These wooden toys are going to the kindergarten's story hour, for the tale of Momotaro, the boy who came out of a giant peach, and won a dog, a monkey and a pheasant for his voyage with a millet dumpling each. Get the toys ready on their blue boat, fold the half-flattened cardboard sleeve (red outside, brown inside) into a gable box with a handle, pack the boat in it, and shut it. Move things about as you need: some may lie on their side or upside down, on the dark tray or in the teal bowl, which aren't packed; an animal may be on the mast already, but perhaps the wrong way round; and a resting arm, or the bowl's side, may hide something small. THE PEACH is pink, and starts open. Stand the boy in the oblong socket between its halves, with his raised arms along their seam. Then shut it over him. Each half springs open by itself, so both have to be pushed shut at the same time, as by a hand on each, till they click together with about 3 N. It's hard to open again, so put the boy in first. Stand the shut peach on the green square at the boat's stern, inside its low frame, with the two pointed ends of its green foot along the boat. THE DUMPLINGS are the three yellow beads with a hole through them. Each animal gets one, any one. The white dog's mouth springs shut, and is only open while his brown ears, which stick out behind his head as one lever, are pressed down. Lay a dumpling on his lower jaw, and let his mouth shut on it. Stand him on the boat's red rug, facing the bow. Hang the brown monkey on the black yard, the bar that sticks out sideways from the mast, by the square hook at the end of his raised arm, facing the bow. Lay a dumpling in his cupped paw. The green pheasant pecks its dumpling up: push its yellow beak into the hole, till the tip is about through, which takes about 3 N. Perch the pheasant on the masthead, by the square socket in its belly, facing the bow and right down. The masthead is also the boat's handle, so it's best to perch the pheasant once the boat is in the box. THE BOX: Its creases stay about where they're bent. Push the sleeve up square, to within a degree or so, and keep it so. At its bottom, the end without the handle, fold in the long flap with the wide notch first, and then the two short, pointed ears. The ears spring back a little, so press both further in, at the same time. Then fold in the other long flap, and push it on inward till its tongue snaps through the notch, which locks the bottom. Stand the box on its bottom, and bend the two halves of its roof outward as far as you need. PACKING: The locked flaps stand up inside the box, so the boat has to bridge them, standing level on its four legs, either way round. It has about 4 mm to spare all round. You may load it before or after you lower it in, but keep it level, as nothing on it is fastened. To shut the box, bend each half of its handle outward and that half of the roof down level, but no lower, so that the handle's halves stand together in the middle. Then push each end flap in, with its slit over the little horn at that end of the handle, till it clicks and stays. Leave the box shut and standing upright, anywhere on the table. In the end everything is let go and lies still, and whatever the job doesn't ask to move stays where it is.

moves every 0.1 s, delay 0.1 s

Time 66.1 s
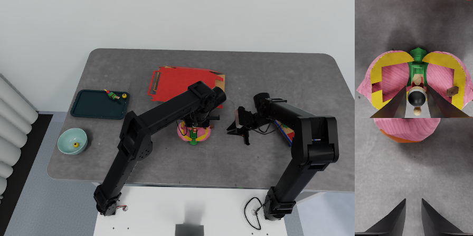C558 R560709364436576505503496600016 L519695363493599515600506503020

R492495498498498508500
R492494496498498507500
R493494495498499506500
R493494494497499506500
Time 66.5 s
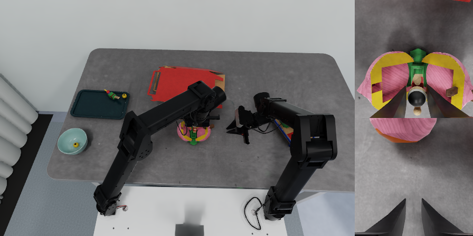C558 R560710365435576505502495600016 L519695363494599515600506503020

R493494494497499506500
R493494494497499506500
R493495493497499506500
R493495493497499506500
R493494494497499506500
R493494494497499506500
R493494494497499506500
R493494494497499506500
R493494494497499506500
R493495493497499506500
R493495493497499506500
R493494494497499506500
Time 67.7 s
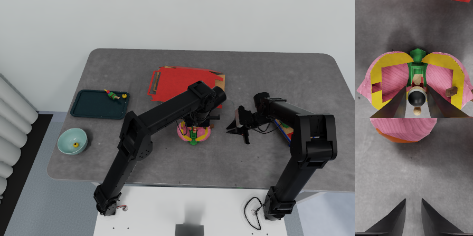C558 R560710365435576505502494600016 L519695363494599515600506503020

R493494494497500506500
R493494494497500506500
R493494494497499506500
R493493495497499506500
R493493495497499506500
